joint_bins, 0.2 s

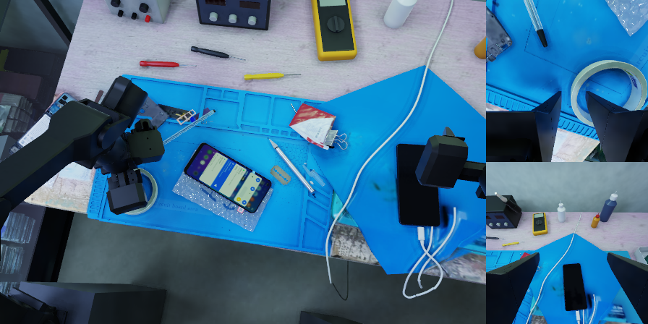R joints -1 69 74 -44 -1 0, 352 -310 289, 78 1 -63, 1 -100 -1, 86. L joints -16 104 65 -51 0 49, 302 224 23, 1 0 -100, -91 -42 -1, 30. Camera 121 -26 848, 27 4 -96, 15 -99 0

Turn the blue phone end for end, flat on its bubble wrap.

128 128 128 128 128 128 255 128 126 131 123 128 128 89
